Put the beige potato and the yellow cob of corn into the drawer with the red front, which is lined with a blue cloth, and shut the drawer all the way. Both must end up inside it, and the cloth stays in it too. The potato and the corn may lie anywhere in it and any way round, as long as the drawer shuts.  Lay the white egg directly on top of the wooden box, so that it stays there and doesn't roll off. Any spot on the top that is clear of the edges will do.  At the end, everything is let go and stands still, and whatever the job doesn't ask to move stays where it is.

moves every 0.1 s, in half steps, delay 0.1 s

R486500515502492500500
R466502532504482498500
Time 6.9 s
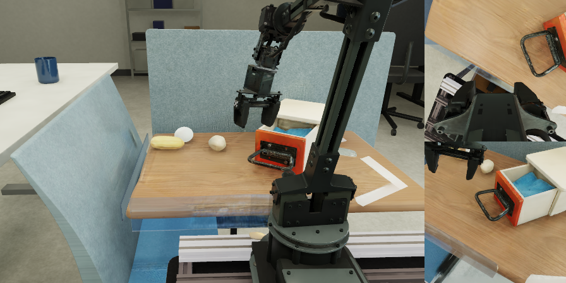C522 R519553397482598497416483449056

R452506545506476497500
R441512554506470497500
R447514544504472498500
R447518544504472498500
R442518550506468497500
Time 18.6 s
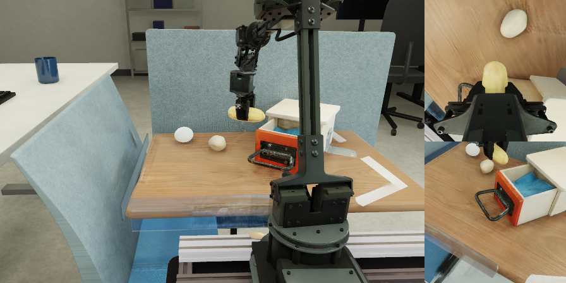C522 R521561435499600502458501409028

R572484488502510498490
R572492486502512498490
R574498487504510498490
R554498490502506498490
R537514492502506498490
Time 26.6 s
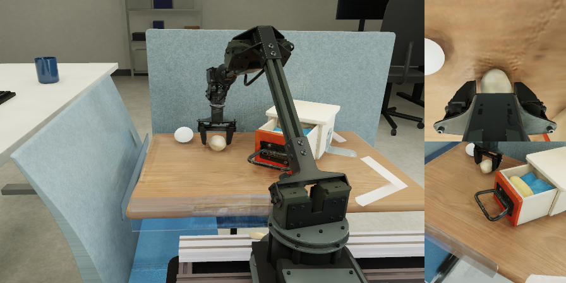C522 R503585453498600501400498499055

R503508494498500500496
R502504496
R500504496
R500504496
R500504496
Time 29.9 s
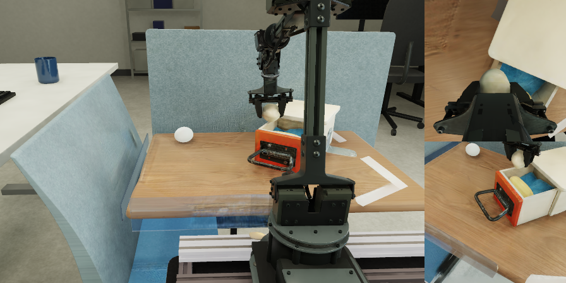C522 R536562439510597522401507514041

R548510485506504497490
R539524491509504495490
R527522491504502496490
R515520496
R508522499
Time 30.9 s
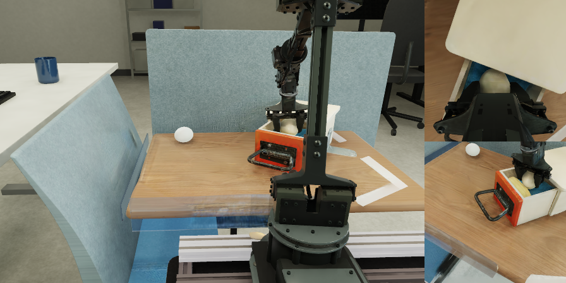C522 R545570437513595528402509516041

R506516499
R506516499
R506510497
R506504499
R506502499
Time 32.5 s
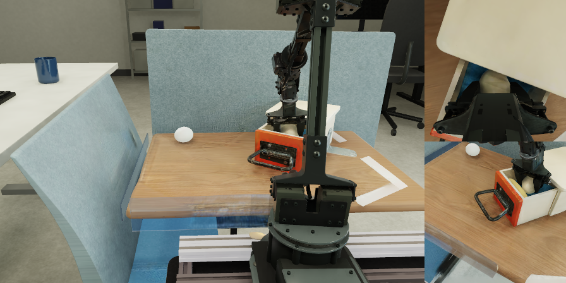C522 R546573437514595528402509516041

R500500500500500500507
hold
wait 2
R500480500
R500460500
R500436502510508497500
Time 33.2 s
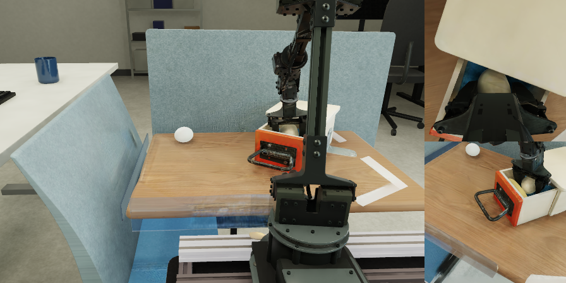C522 R546573436514595526402510517050

R496422500517514496500
R489414493527516495500
R480418484533518496500
R466446464535518496500
R458476449533516496500
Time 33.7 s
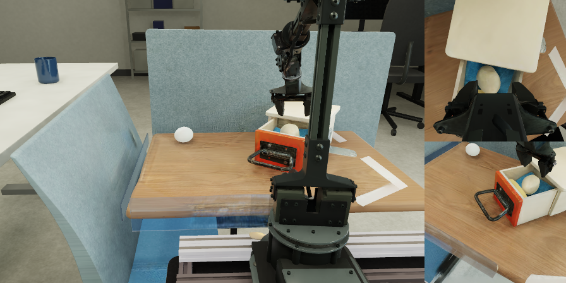C522 R547558433524589538407509537050

R454504446532512498500
R455518450534512498500
R467514468518504500500
R469520474512498499500
R469534468516502500500
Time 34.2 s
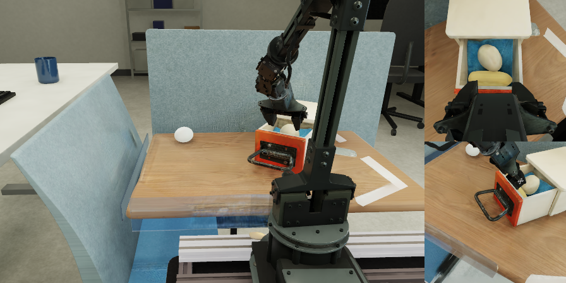C522 R540561421534578553415501552050

R475530473508498499500
R476530481
R478540483
R492538499
R506528521
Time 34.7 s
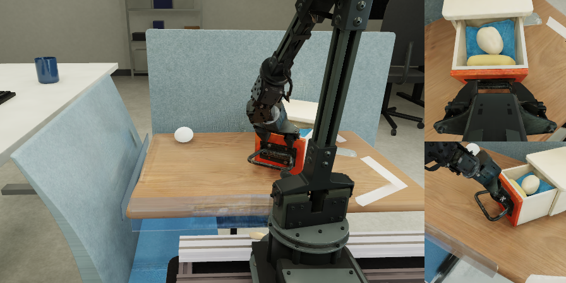C522 R536570416534573559415498552050

R520512537
R527504543
R528500550
R532498550
R532498550
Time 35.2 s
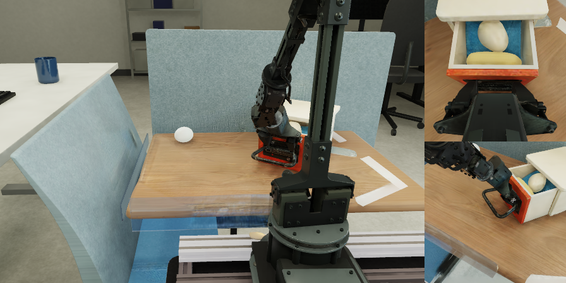C522 R539573424533575558415498552050

R530498550
R530496550
R529496548
R520496533
R515496528
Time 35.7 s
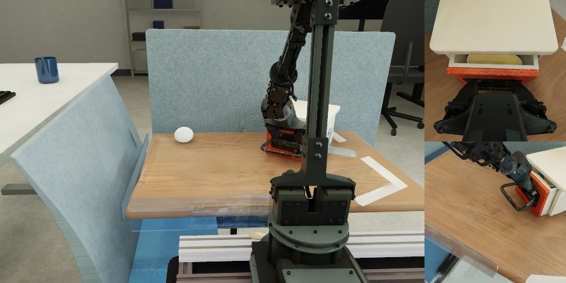C522 R546573435534574558414500551050

R515494528
R515496528
R513496524
R508496517
R508496515
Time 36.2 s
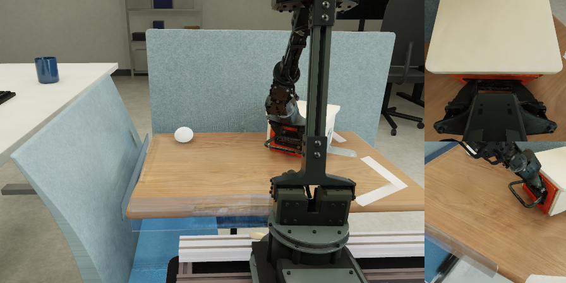C522 R549573440534574558414500551050

R510494517
R510494519
R510494519
R507494513
R507496511
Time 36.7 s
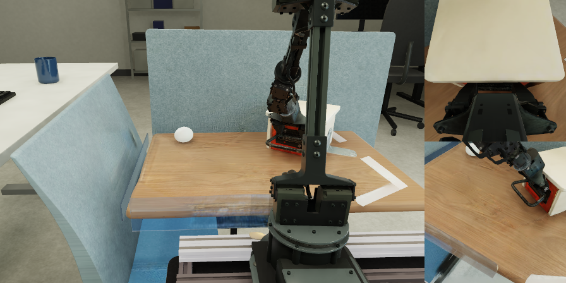C522 R550573441534575557415499552050

R505496511
R505496511
R505496511
R505496511
R505496511
R505496511
R505496511
R496488498502500500500
R488482484500500502500
R465478492499504510506
R441476505500510518506
R426482515498510520500
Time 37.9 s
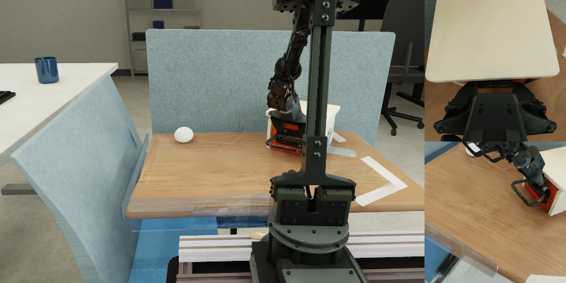C522 R548572440533578554417496556054

R415484522497508522500
R425490519498504520500
R427494520496506520500
R423498521492510519500
R427498522494506517500
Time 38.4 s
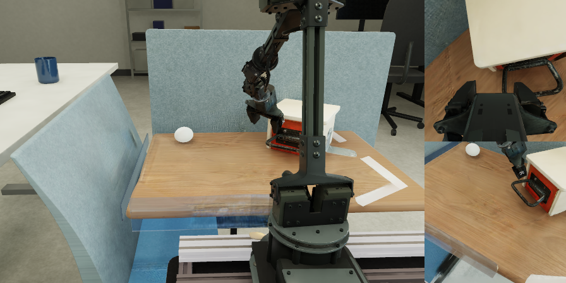C522 R532569444524584549426483565055

R425500519494506519500
R421502521491510521500
R427500520492510519500
R423504519492510519500
R421504521491514521500
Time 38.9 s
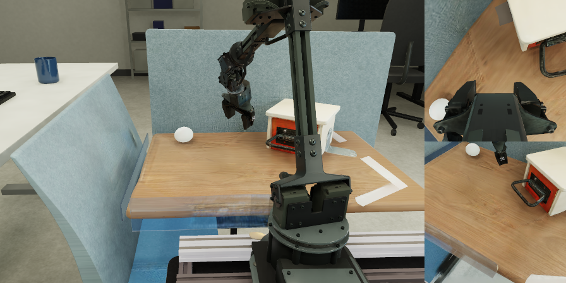C522 R516569450515590541435477573055

R427504520492510519500
R425508517490510519500
R421510521490514521500
R429510518490510519500
R432512516490508517500
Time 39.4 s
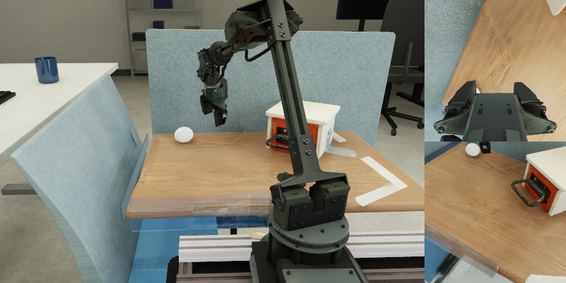C522 R500569456505594534450473582055

R438514515490510517500
R442514513490508515500
R463510506493504507500
R469510504495502507500
R467508504495504509500
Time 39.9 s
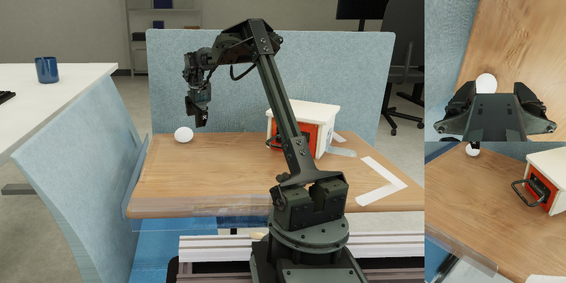C522 R490572460498596527459474587055

R469508506495506509500
R471510505495504507500
R476506501497502506500
R478508499497500506500
R478508499497500508500
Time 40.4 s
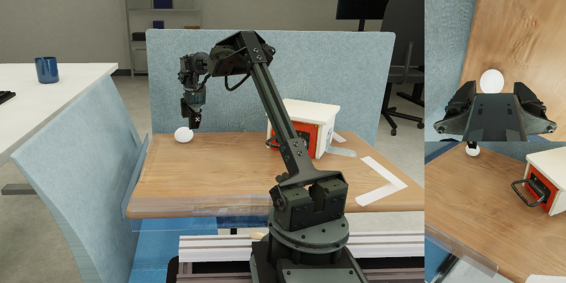C522 R486574462495597525464475590055

R480510502495502507500
R482508502495502505500
R486504500
R488502497
R488496497
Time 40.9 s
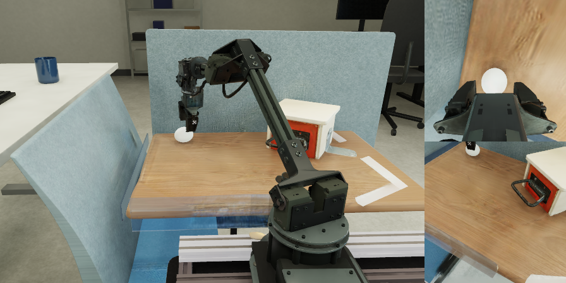C522 R484576463494597523466476591055

R488496497
R488494497
R488496497
R492496497
R494498497
R496498500
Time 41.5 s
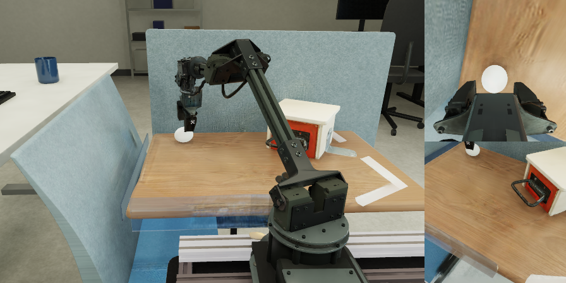C522 R483576462492597523466476591055

hold
hold
hold
hold
R500506502
R498512504
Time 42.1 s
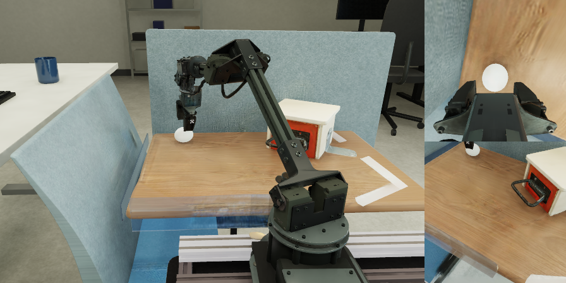C522 R483576462492597523466476591055

R498514504
R496516504
R495516505
R495514505
R496514504
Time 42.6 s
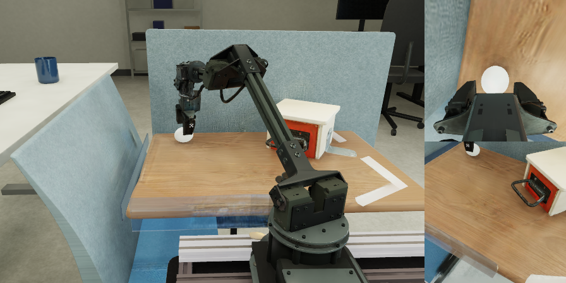C522 R482579463492597522466476591055

R498516504
R498514504
R498514504
R497514506
R497512506
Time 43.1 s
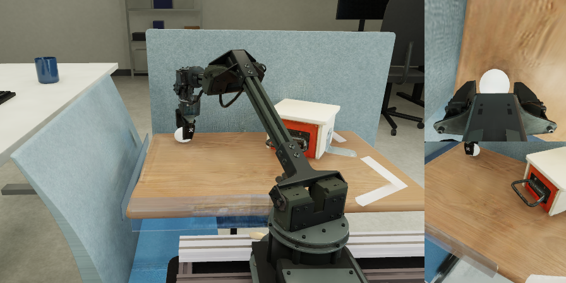C522 R482582464492597522466477591055

R498516504
R497516506
R497510506
R500508504
R500506502
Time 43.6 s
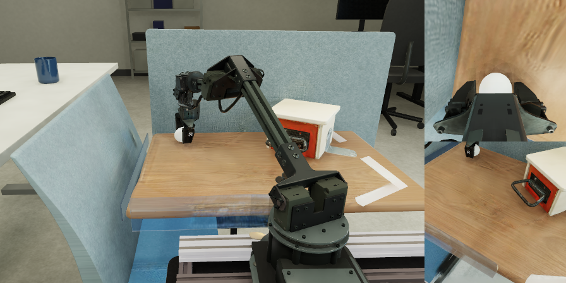C522 R481585464492597522466477591055

R498502502502500500495
R498500502502500502495
hold
hold
hold
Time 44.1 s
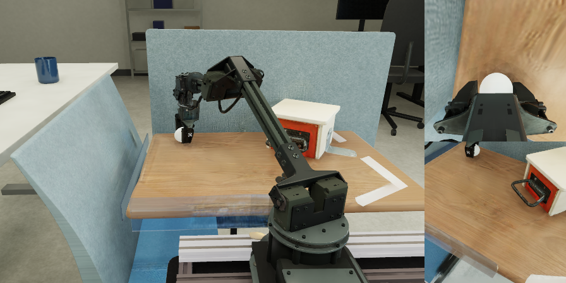C522 R481586465492597522466476591051

hold
R500500502500500500460
R500500500500500500460
R500504498500500500460
R500502500500500500460
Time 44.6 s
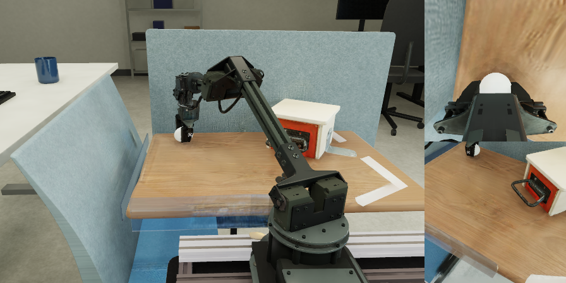C522 R481585465491597523466475591042

R500498502500500500460
hold
R500504498
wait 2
R504482496
R509466491
R531450490
R553434492
R559432495
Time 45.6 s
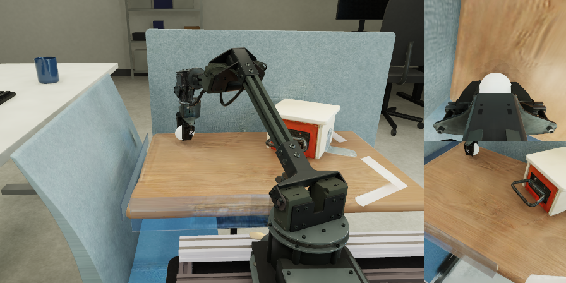C522 R483582462492598520466478591042

R574438503506502501490
R576446503506502501490
R574452501
R574454501
R576452501
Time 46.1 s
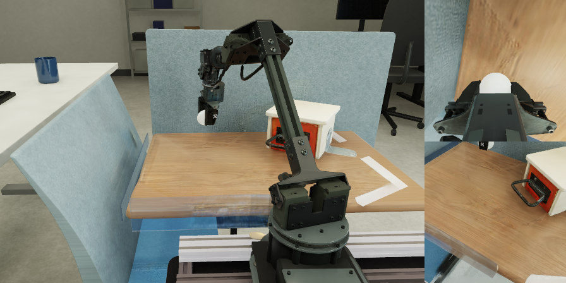C522 R498571460492597521465477591042

R579456499
R581460499
R579462495
R581464495
R581464495
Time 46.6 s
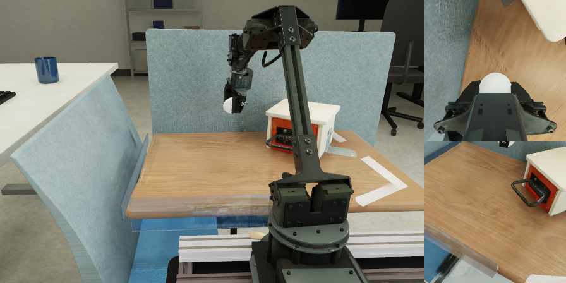C522 R517562460491597523465476591042

R581466495
R553478496
R555478496
R565476496
R573472494
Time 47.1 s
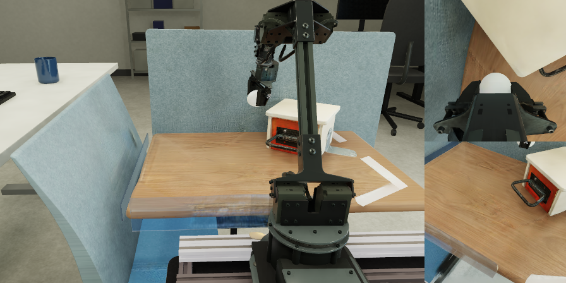C522 R530559458491597522465477591042

R557478497
R559480499
R569478498
R571480496
R571492496
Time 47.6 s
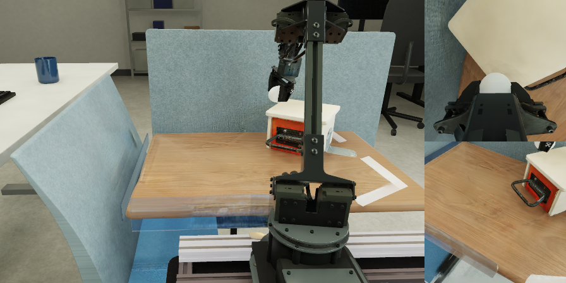C522 R543555457491597521465477591042

R565498496
R555500496
R539512496
R526518499
R518520498
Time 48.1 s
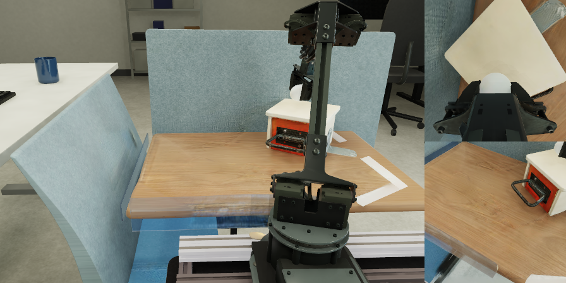C522 R555555456491597523466476591042

R514518500
R510512499
R508512499
R506516501
R506518499
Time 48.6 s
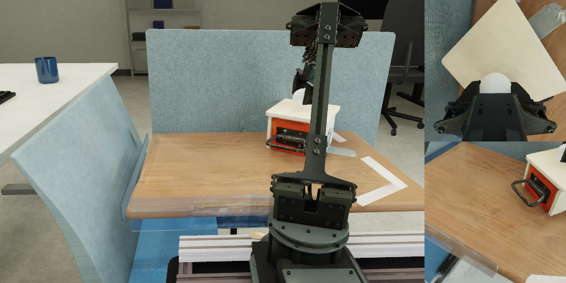C522 R557558457491597524466475591042

R504516498
R504510498
R506504499
R504502500
R504502500
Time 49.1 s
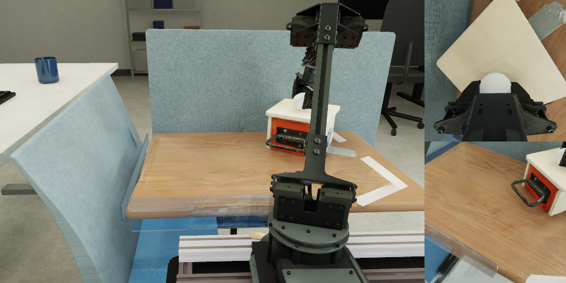C522 R557560456491597523466475591042

hold
hold
R504502498
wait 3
R500498500500500500515
R500498500500500500515
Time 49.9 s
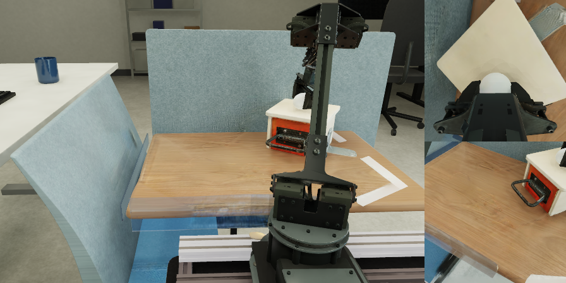C522 R557560457491597524466475591043

R500500500500500500512
hold
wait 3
R500484498
R503470494
R506446487
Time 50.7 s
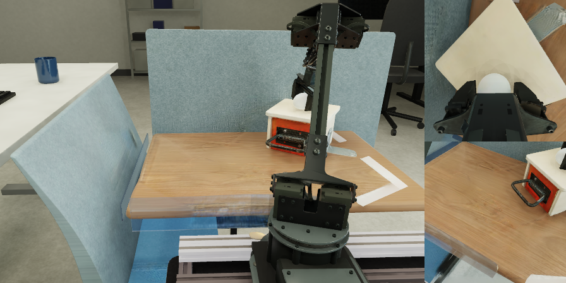C522 R557560456491597522466476591055

R508426483
R503410470
R497410457
R493422453
R491436455
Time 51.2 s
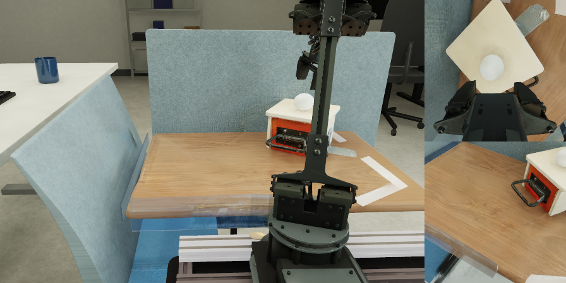C522 R557544449491597523466475591055

R495462473
R499482490
R500496496
R500496496
R500496496
R500496496
R500496498
hold
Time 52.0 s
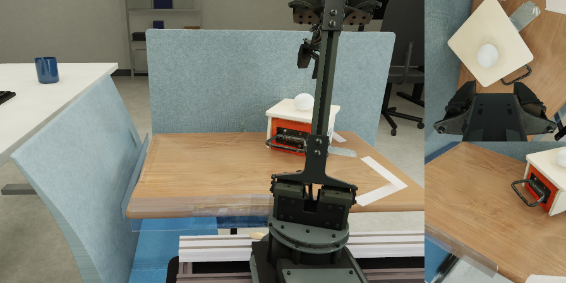C522 R556538445491597523466475591055

hold
hold
hold
hold
hold
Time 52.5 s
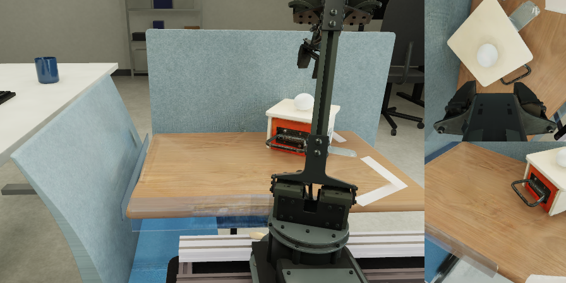C522 R556538445491597523466475591055

hold
hold
hold
hold
hold
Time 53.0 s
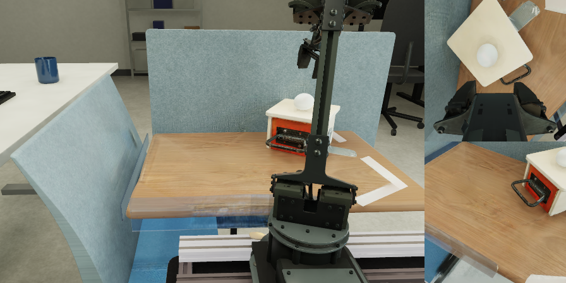C522 R556538445491597523466475591055

hold
hold
hold
hold
hold
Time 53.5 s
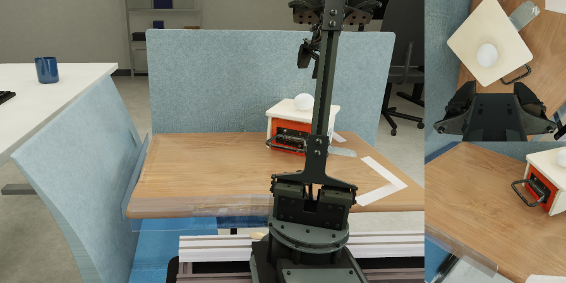C522 R556538445491597523466475591055

done
